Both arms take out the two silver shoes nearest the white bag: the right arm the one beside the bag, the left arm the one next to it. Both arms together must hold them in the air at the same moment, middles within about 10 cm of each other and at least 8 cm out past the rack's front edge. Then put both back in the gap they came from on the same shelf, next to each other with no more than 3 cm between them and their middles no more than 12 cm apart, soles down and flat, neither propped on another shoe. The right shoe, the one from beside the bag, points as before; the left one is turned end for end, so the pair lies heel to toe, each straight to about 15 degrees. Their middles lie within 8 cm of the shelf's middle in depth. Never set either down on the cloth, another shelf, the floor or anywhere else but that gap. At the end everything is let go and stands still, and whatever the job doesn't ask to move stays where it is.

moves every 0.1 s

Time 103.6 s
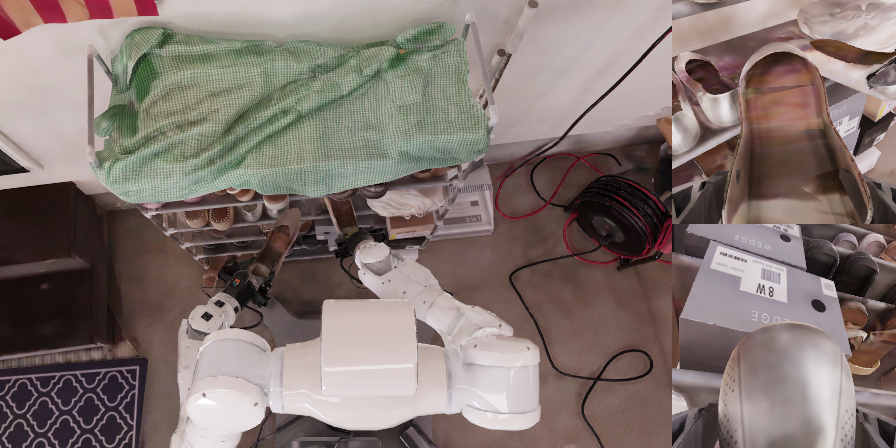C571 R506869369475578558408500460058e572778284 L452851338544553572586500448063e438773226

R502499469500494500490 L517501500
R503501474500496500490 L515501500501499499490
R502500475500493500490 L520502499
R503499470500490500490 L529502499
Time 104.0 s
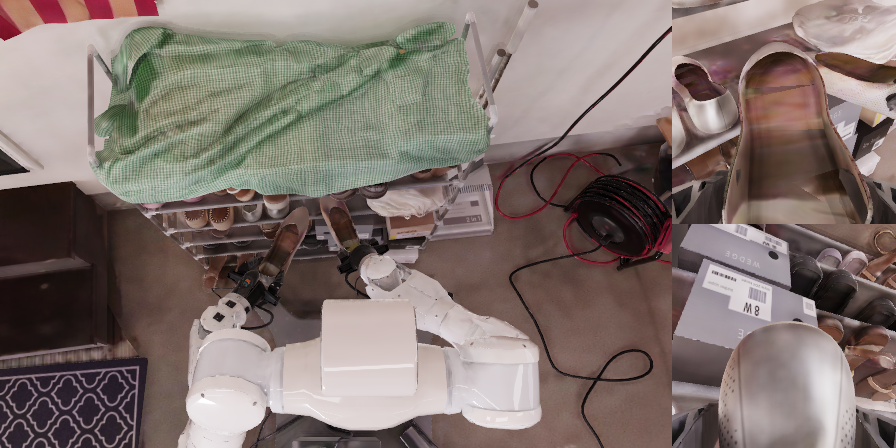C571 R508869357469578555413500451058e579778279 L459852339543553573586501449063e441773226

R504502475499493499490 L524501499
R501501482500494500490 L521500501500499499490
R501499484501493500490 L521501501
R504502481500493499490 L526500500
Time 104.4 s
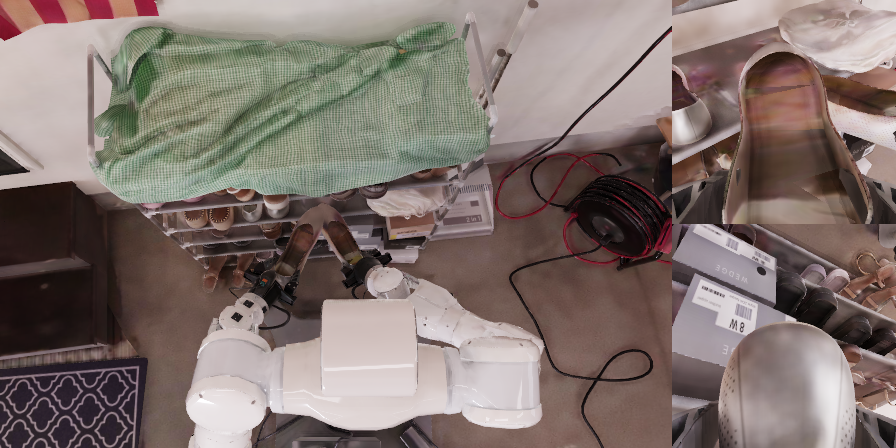C571 R509869349464578552418500443058e586776276 L469852339543552574587500450063e446774225

R502501485500494500490 L519501500
R501501490500496500490 L515501500501499500490
R502501492499497500490 L512500501
R501500493499497500490 L511500500
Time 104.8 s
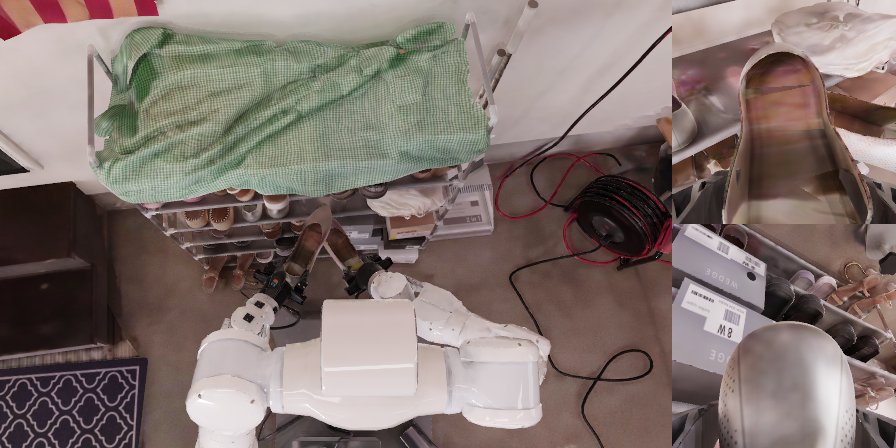C571 R509869345461578549422500438058e588775276 L474852339542552575587501451063e449775225

R502501495500498500490 L509500500
R501501495500498500490 L508500500
R502501495500497500490 L508500501
R502501495 L509500501
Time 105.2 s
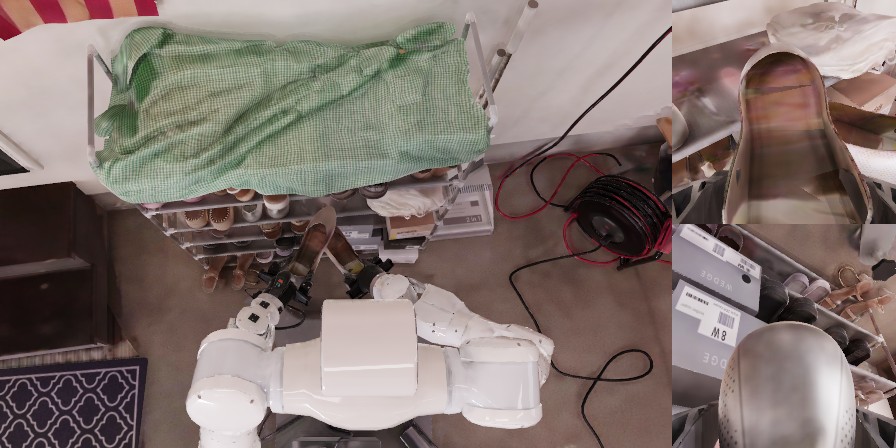C571 R509869343459578548424500435058e590775276 L477852340542552575587500451063e450775225

R502500497 L507500501
L504500500
hold
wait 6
L486496498500501500490
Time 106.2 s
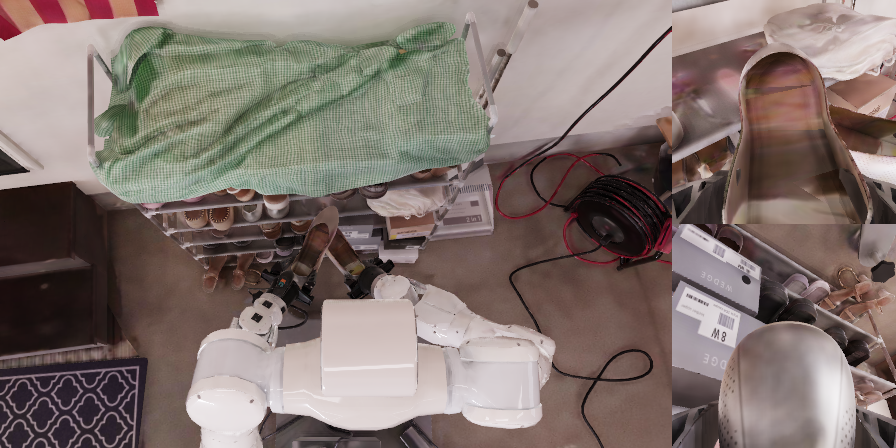C571 R510869343459578548424500435058e590775275 L478852339542552574587500450063e450775225

L472492495501503501490
L461491495501504503490
L477495496
R500500509500502500490 L477495497501503502490
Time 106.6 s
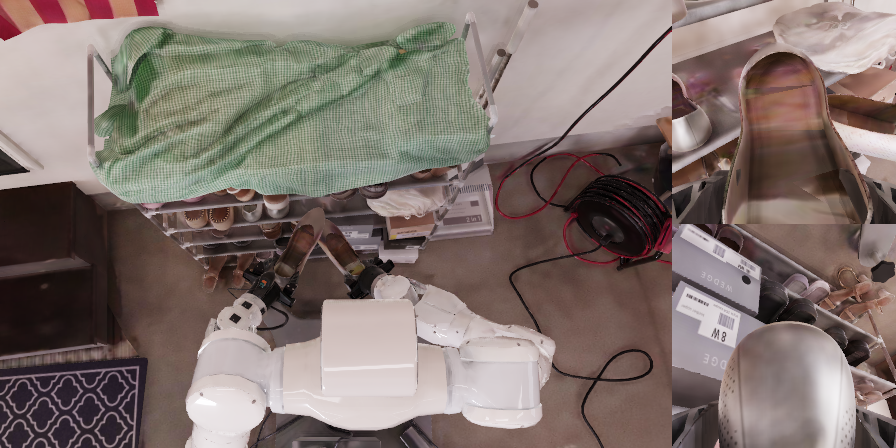C571 R510870343459578548424500435058e590775275 L467849337545552573584502446063e443773224

R500500517500505500490 L471493494502505502490
R500499522501506500490 L462493495502505503490
R500500527501508500490 L475497494501505503490
R500500534500511501490 L483499495501505503490
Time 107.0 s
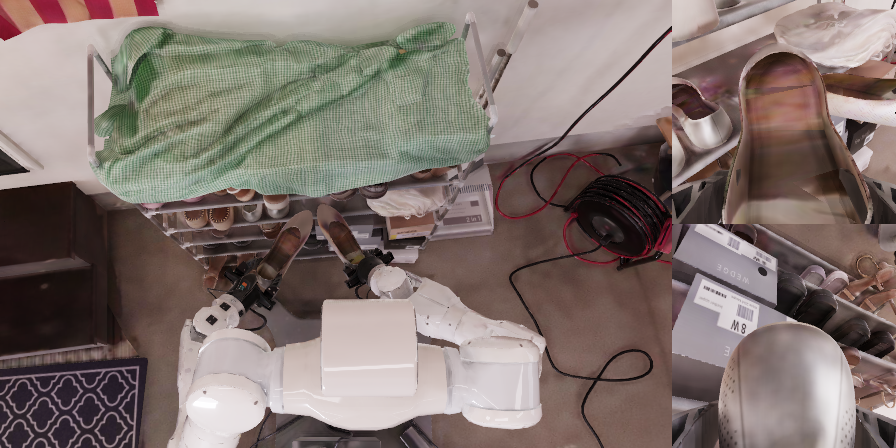C571 R510870353464577552418500443058e585776278 L457846335549551571580507440063e436770224

R499499538501512501490 L488499495501506502490
R500499523501507500490 L490500497501503502490
R499500522500507500490 L493501498501504503490
R499501531500511500490 L494501497500506503490
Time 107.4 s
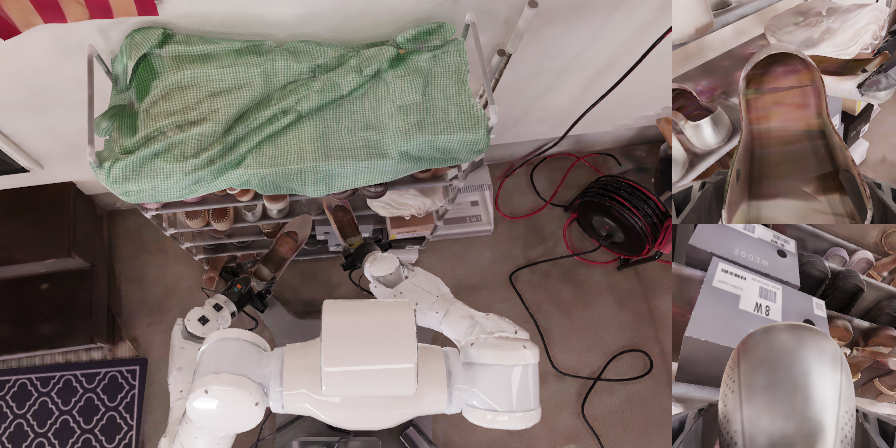C571 R509870364472577557411501455058e577778282 L454846334552552568575510435063e432769224

R497498538501512501490 L493502497500507504490
R497503535499513501490 L494501497501508505490
R496507531499514500490 L495502496500508506490
R494506526499511500490 L496502497499507505490
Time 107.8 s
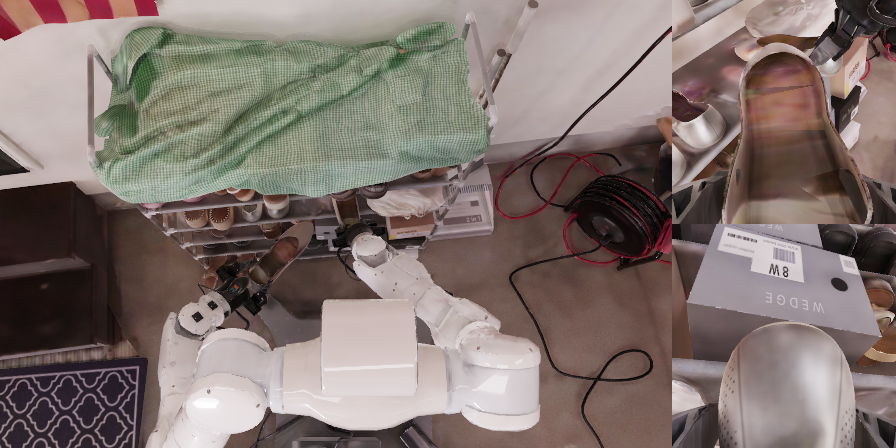C571 R507871378482577562404500472058e563777289 L452847332555556562567515427063e428768226

R497507520498506500490 L497501498499509506490
R500506517499503499490 L496502498500509507490
R499505513499502499490 L497501498500508506490
R498503507 L499501498499505503490
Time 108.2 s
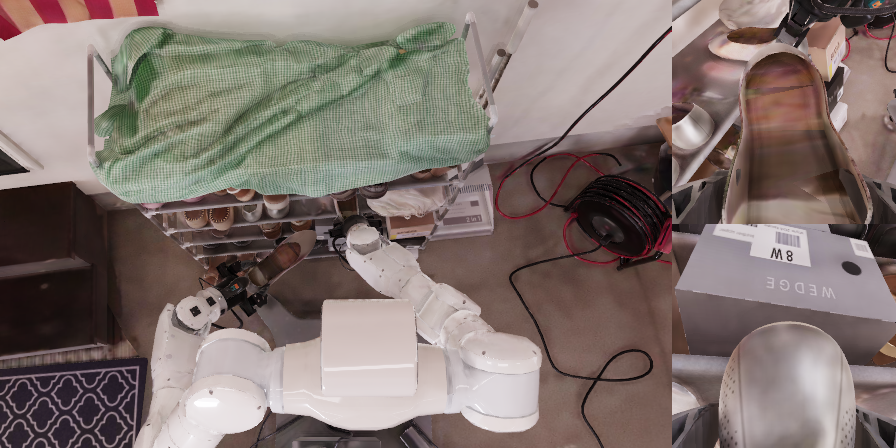C571 R506873384485578561403501476058e554774295 L451848331557561555556520420063e424767229

R499502507 L499501499500506504490
R499503507 L498503498499507506490
R498501508 L498503499499507506490
R499502506 L499502499500507505490
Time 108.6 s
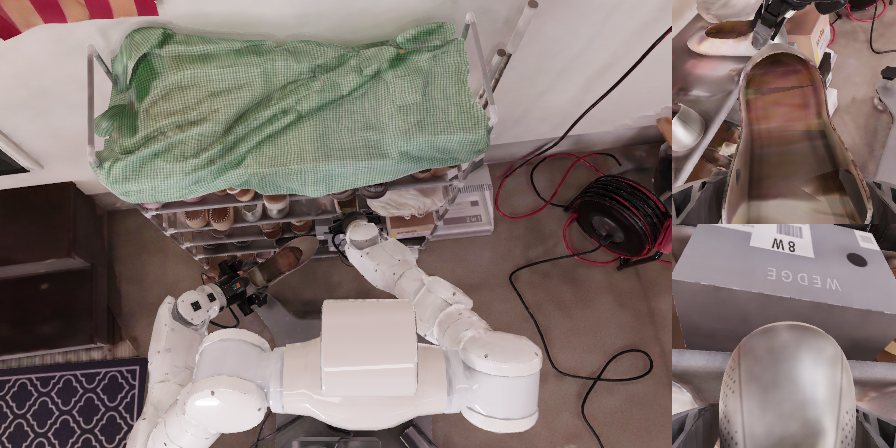C571 R506874387485578561403501476058e549772298 L450849331557566549547523415063e421766231

R499502505 L499504498499509507490
R500502504 L499505497499511509490
R500501503 L500504498500509507490
L500502499500504503490
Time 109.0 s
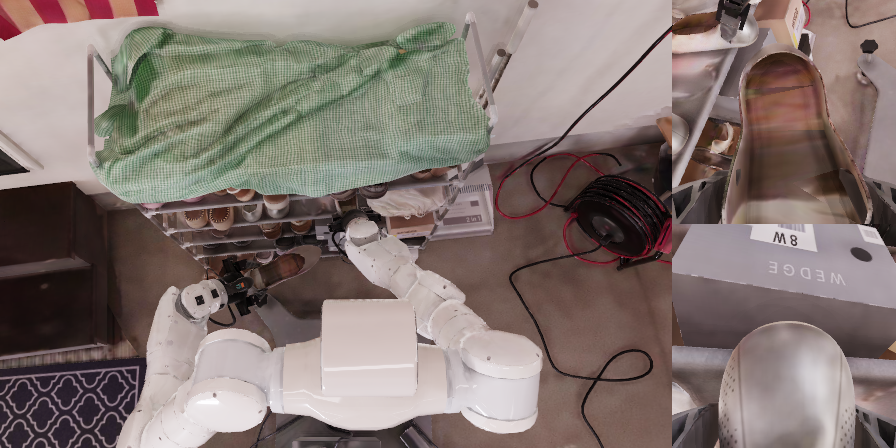C571 R506875388486578561403501476058e545770300 L450851329555572541534526409063e418765234

hold
hold
hold
R499500500500500501517
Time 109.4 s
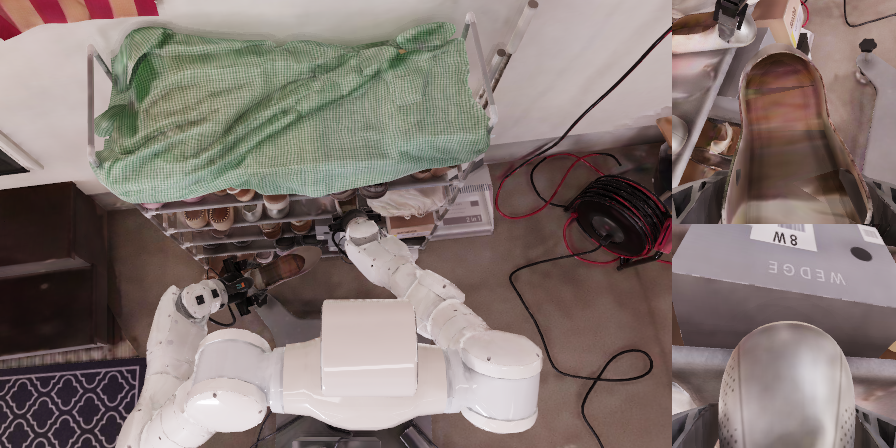C571 R506874388485578561403500476059e545770300 L450851329555573541533526409063e418765234

R499500500500500501517
R500501500500500500514
hold
hold
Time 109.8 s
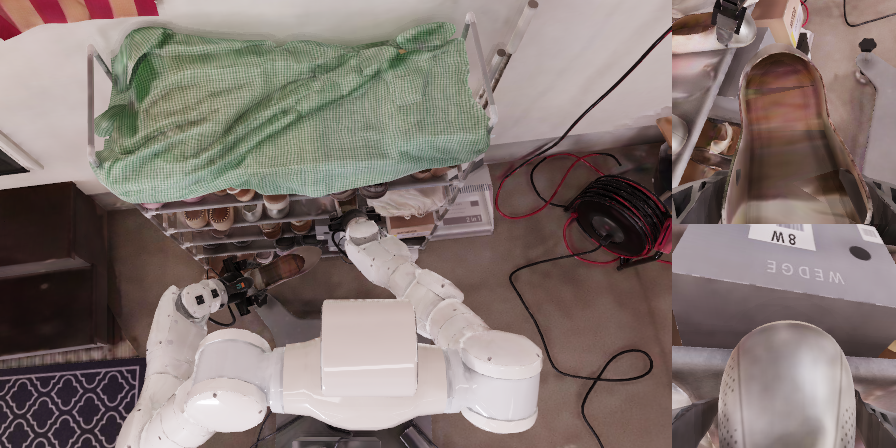C571 R505875388485578561403500476074e546770300 L450851329555573541533526409063e418765234

hold
hold
R501495494502498501500
R503490488505497501500
R502494490504497501460
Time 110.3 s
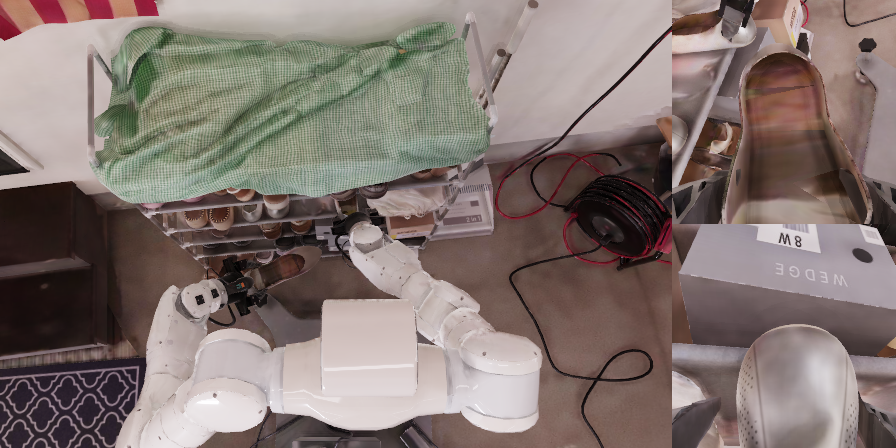C571 R507873386483575564403500474067e554774296 L450851329555573541533526409063e418765234

R495497496501498501460
R498499501501500500460
R501500501501500500460
R500500500500500500460
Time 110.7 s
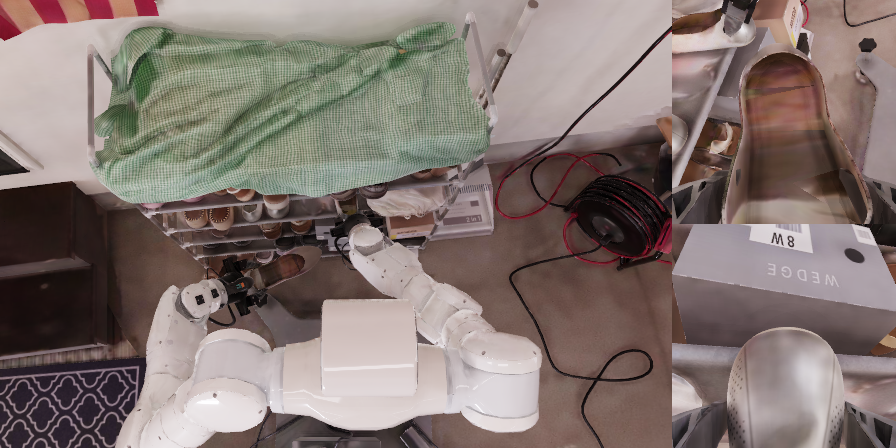C571 R506872385482575564404500473055e555775295 L450851329555573541533526409063e418765234

R500499500500500500460
hold
hold
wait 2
R500496501
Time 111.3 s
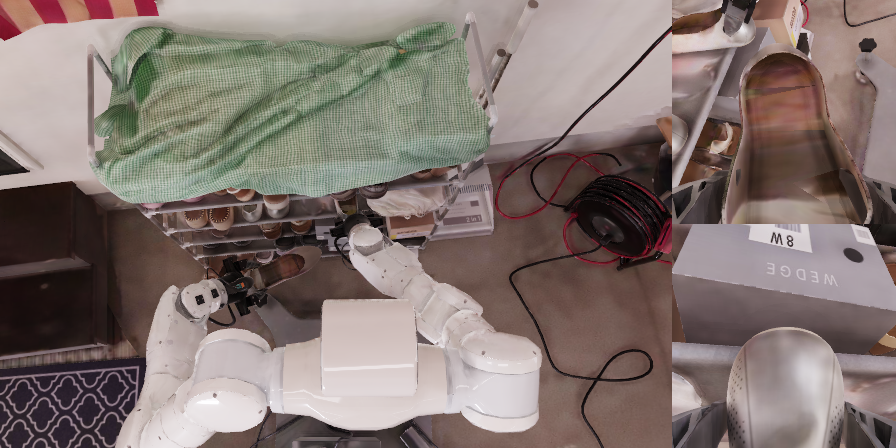C571 R506872385482575564404500473055e555775295 L450851329555573541533526409063e418765234

R500491501
R499493506
R498498510
R497499511
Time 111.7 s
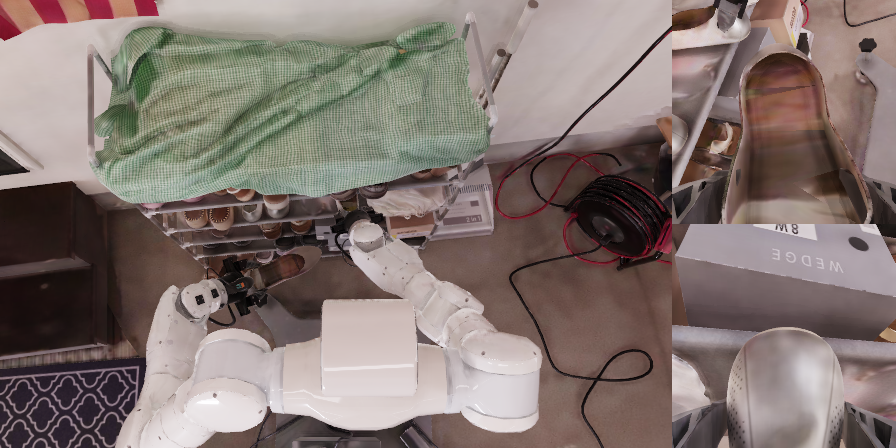C571 R506870388482574564404500473055e555774296 L450851329555573541533526409063e418765234

R498499509
R498500508
R498500506
R497501505
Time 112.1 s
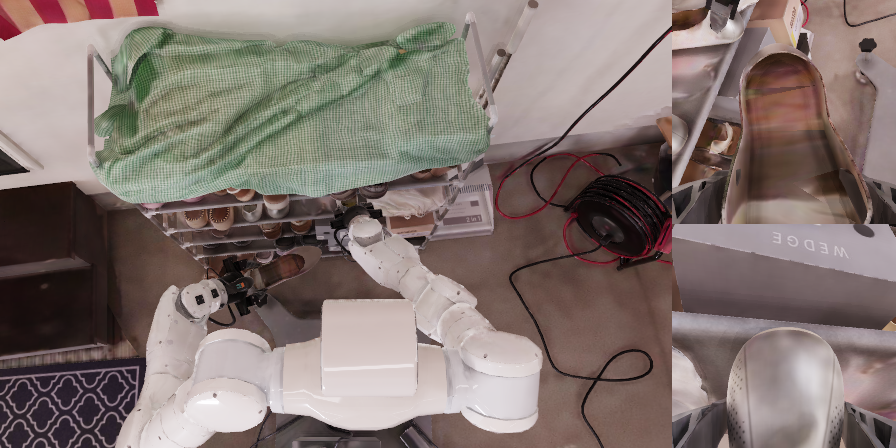C571 R506871390482574564404500473055e551772299 L450851329555573541533526409063e418765234

R498504504500501500490
R498504504
R499502502
hold
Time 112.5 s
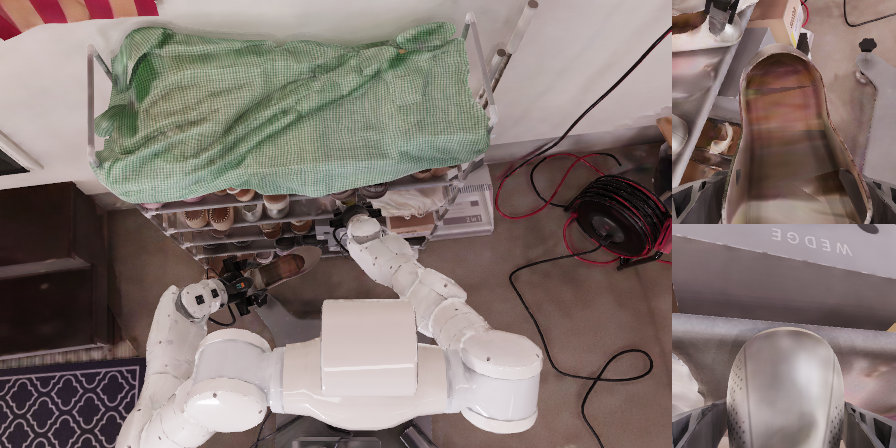C571 R505872392483574565403500474055e546770301 L450851329555573541533526409063e418765234

hold
hold
R499500500500501500524
R499500500500501500524
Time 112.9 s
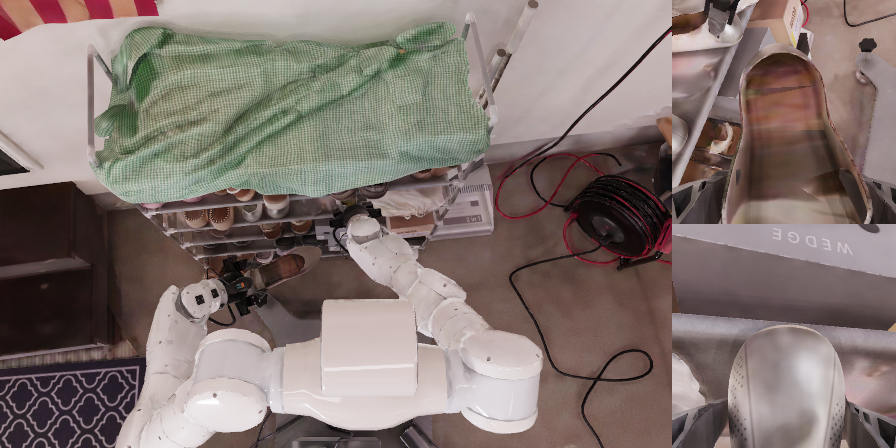C571 R505872392483574565403500475066e546770301 L450851329555573541533526409063e418765234

R499500500500500500519
hold
hold
hold
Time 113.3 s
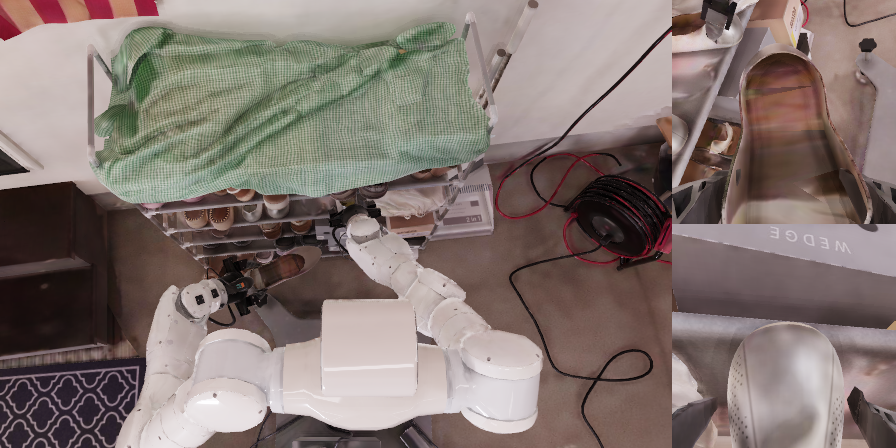C571 R505872392483574565403500475077e547770300 L450851329555573541533526409063e418765234

hold
R502493492500497500500 L499500499500501501490
R501492490500497500500 L499500499
R502487484500495499500 L500501499500503501490
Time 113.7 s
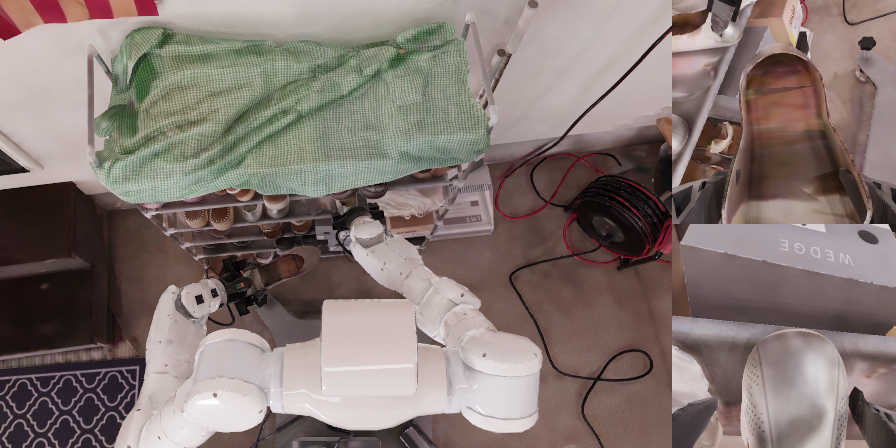C571 R507870389482575564404501472077e556773297 L450851329555573540532526409063e417765234

R500481477500491498500 L500501498500506503490
R506480471501489497500 L498502498500507505490
R502483474500490498500 L499501498500506504490
R500486474500489498500 L498502497500509505490
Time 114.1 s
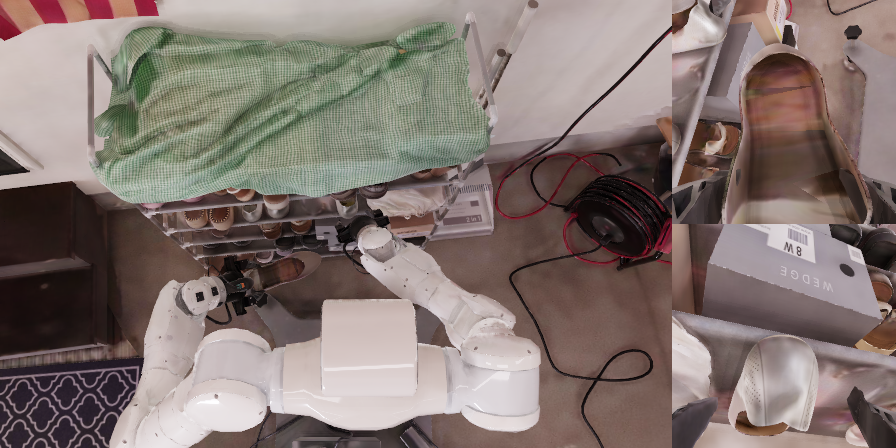C571 R509863378476576561409505458077e573776289 L449851328555576535521527406063e415764236

R500488471501487496500 L497503496500513507490
R499492467501486496500 L496503496501514508490
R497491468501485496500 L496504495501514508490
R496492468501484495500 L497504495500512507490
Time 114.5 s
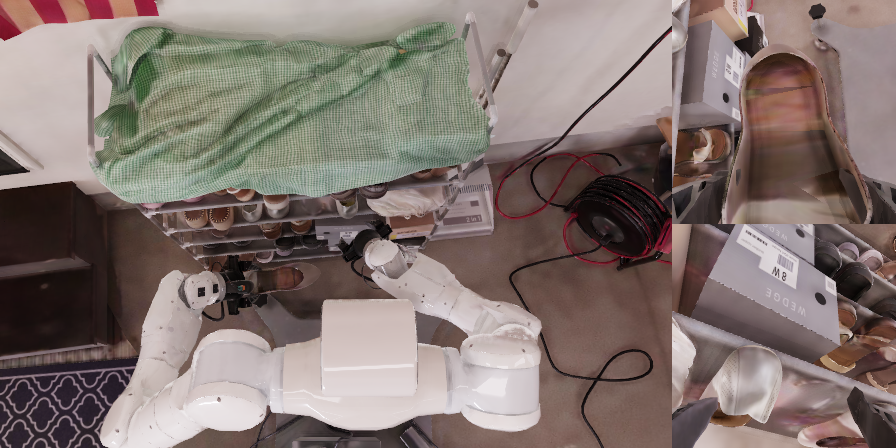C571 R509859365469577556420511441077e585774286 L448853327552582525500529404063e412762240

R494492469501484495500 L498503497501511506490
R492493469501484495500 L499503498501509504490
R491492470502483495500 L499503498500506503490
R490494470502482495505 L502504499500503502490
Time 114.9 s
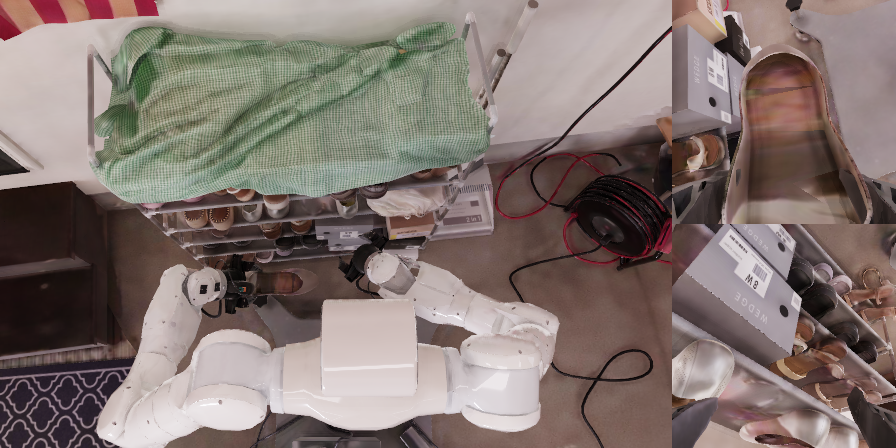C571 R506856352462578549438518423078e592770286 L447854326549585520488530405063e410762243

R489495471502482495505 L507504499
R487495472503482495500 L517503501
R486496473503482495500 L525503503
R486497474503482495500 L533502504
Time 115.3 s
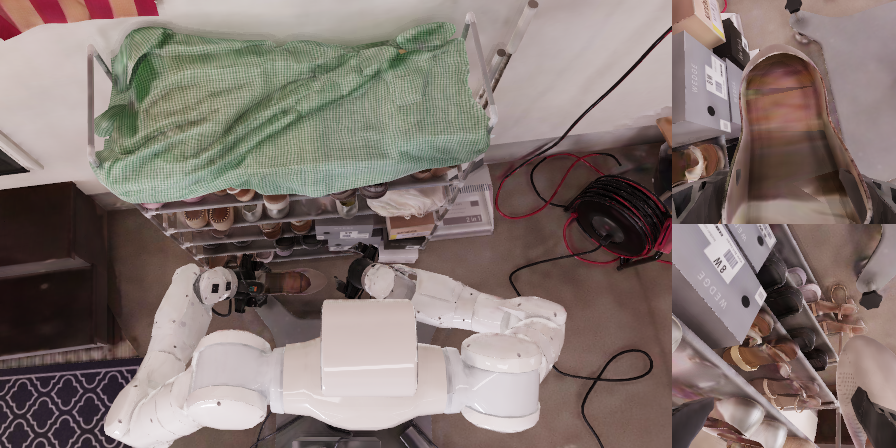C571 R501854341456580541462525411081e595767288 L454855327549585520487529405063e413765244

R485497475503482495500 L536502504
R491499485502490497500 L523500502
R492499488502491498505 L522500502
R489499486503488497505e497493516 L524502503
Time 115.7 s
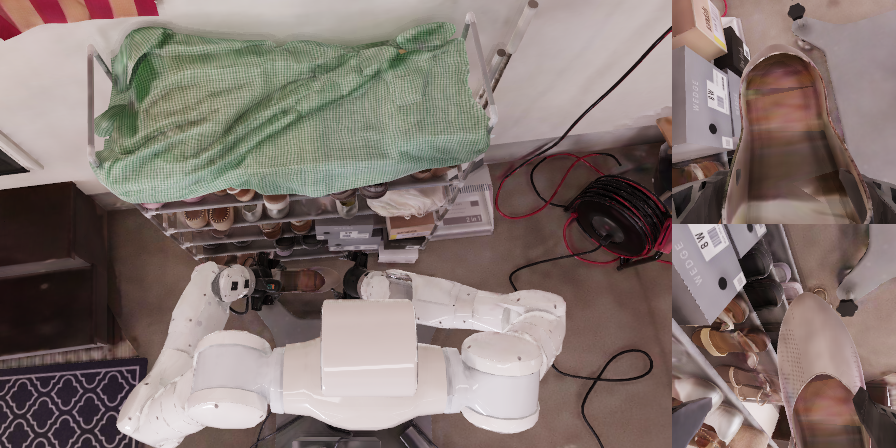C571 R497854333453581536480530407085e596765292 L465856329549585520487529405063e417768245

R488498486502489497500e496492519 L529501503
R493498493501494499500 L515501502
R496499496501497500500 L512500501
R497500496 L513501501
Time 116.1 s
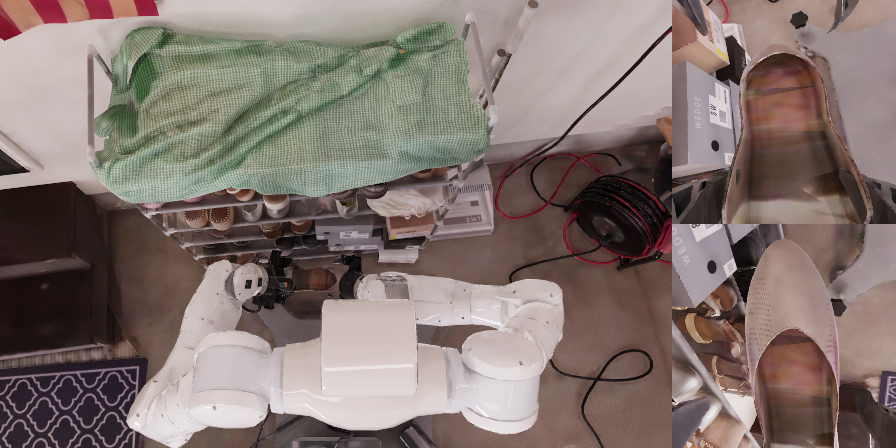C571 R494854330451581533488532406086e594763296 L471856330549585520487530405063e420771246

R497500497500498499500e498495509 L515500501
R498500498e497494511 L512500501
R498499500501498500500 L510500501
R498500498 L509500501
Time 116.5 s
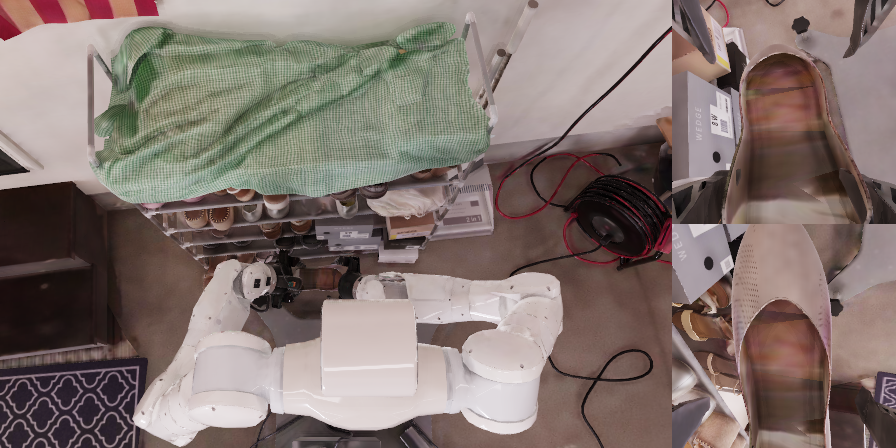C571 R494854329451581532491532406086e594762299 L476856330549585520487530405063e422772247

R498500498501498500500 L508500501
R498500498 L508501501
R498499499 L508501500
Re498497507 L505501499
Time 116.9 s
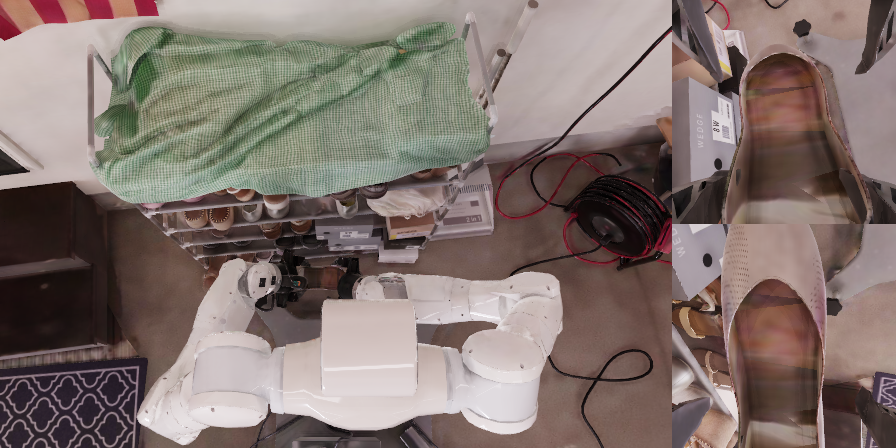C571 R493854329451581532492532406086e594762299 L479856331549585520487530405063e423773248

Re498497506 L502500499
hold
hold
hold
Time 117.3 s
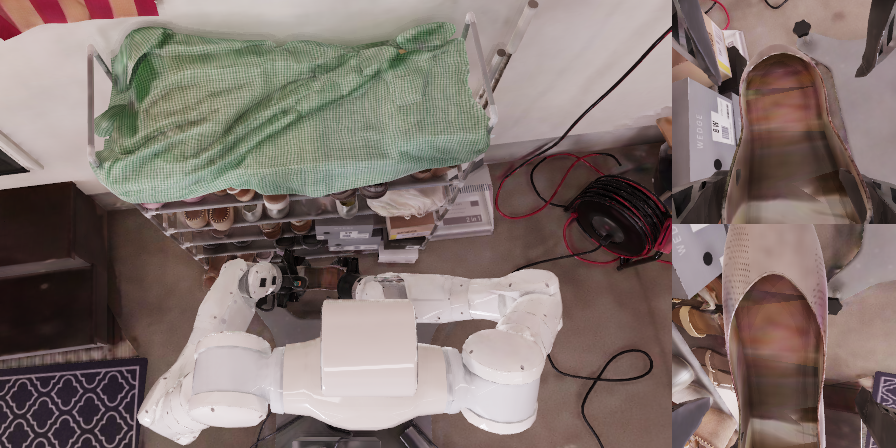C571 R493854329451581532492533406086e593761300 L479856331549585520487530405063e423773248

hold
hold
R494510505
R489518508
R491519508
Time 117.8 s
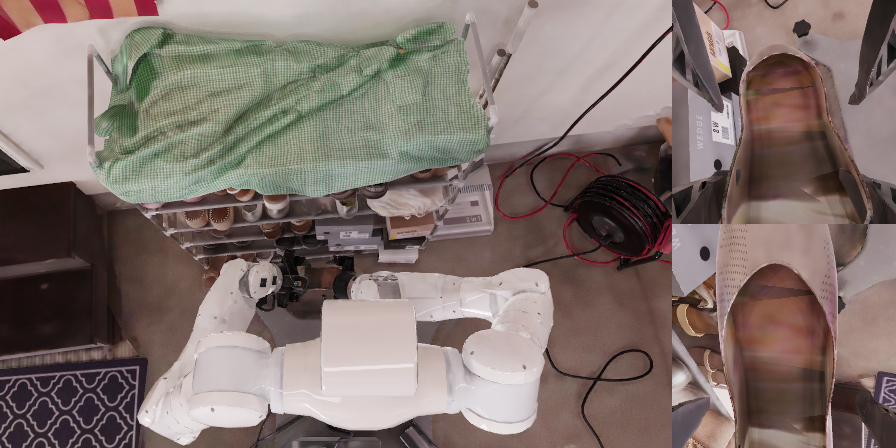C571 R490858331450580532492533406086e589763301 L479856331549585520487530405063e423773248

R496513505
R497510505
R495510504
R495510504e489501506
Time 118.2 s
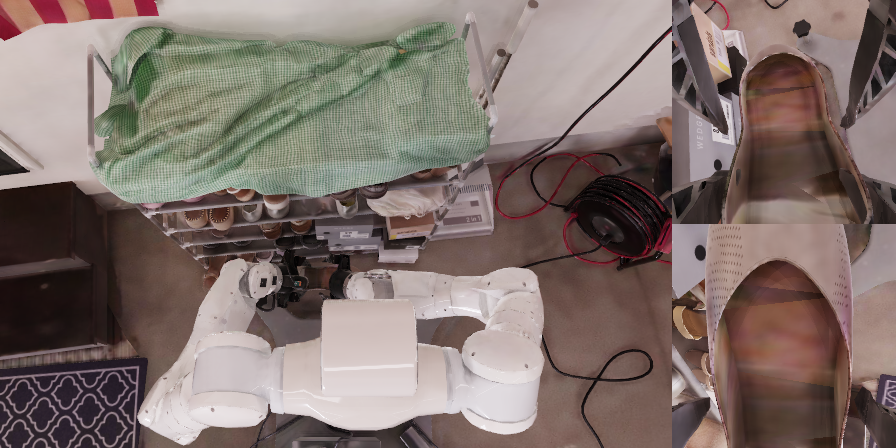C571 R488862333450581532492533406086e585765302 L479856331549585520487530405063e423773248

R497508503e491500506
R498507504500499499500
R499505503
R498505503
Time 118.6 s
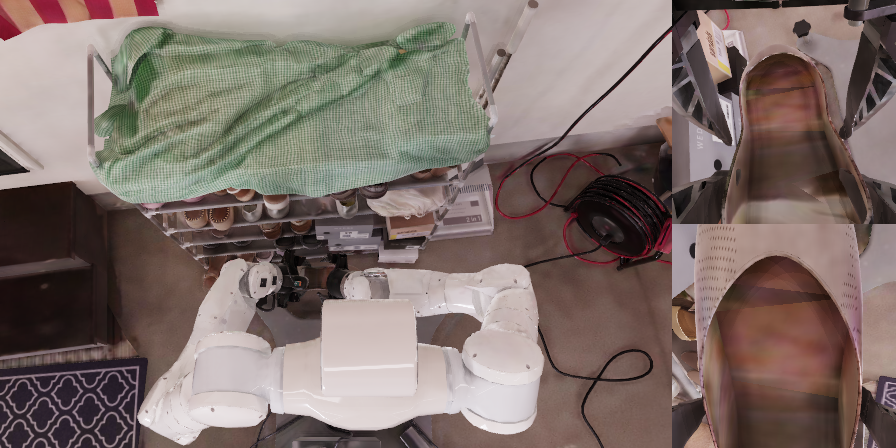C571 R486864334451581532493533406086e582765303 L479856331549585520487530405063e423773248

R498506503
R497505502
R500504500500500500460
R500502499500500500460
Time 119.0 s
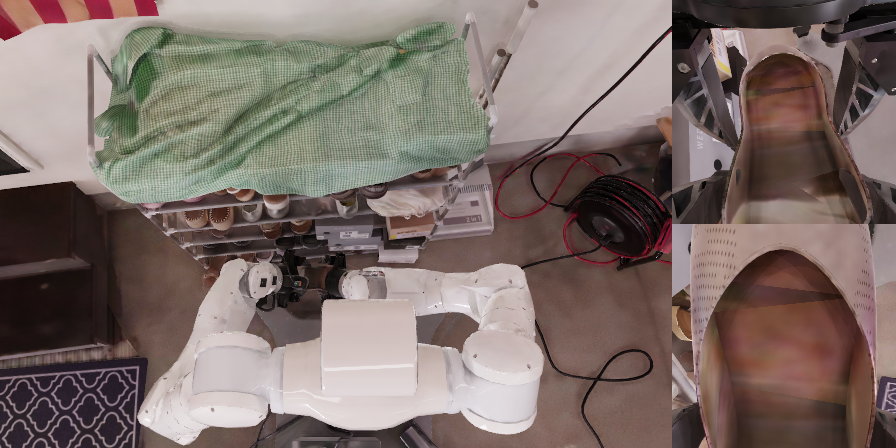C571 R485866335450581532493533406069e580766303 L479856331549585520487530405063e423773248

R501501500500500499460
R501501501500500499460
R501500501500500500460
R501500501500500500460
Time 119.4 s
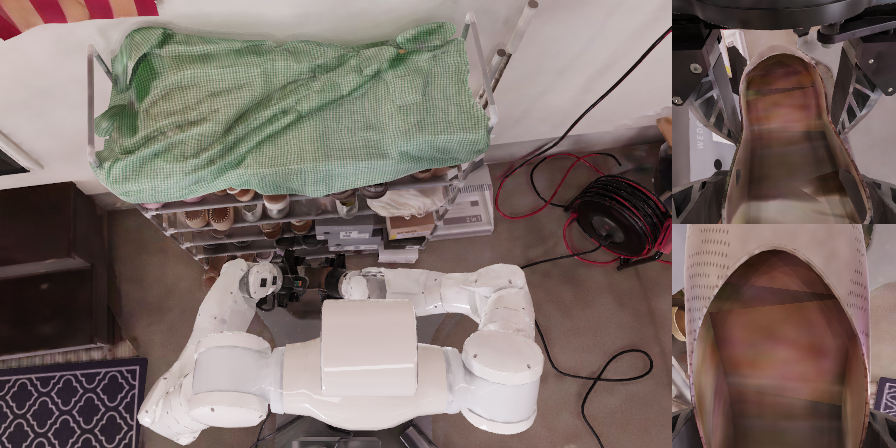C571 R485866334451581531493532406065e580766303 L479856331549585520487530405063e423773248

hold
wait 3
L500501500500500500525
L500501500500500500525
L499501500500500500520
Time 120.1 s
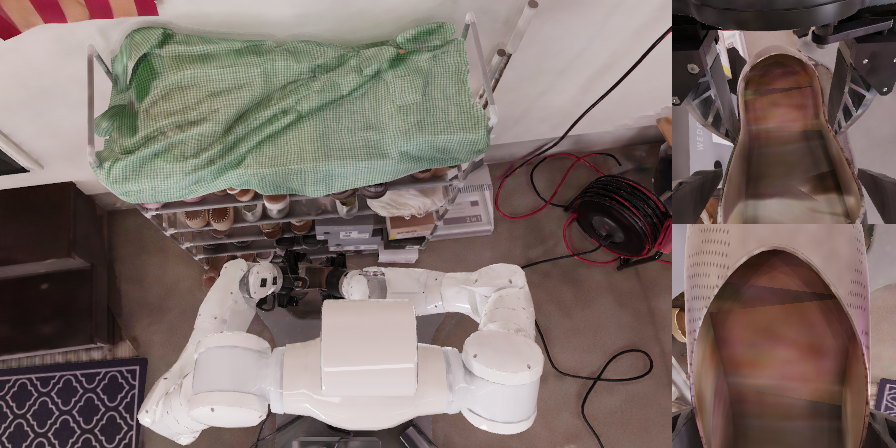C571 R486866335451581532493533406065e580766303 L479856331549585520487530405085e423773248

hold
hold
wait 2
L492492499
L485485498
